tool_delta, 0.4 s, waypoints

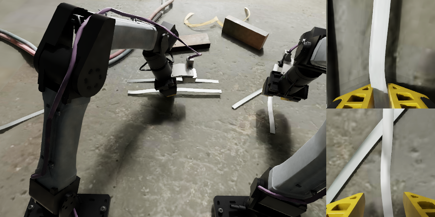R 357 513 405, 9 95 31, 95 1 -31, 40. L 25 548 454, 33 94 0, 4 -1 -100, 13. Camera 564, -1 82 57, 100 1 0

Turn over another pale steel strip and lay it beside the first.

R488503540500500499501 L494500503499498503527
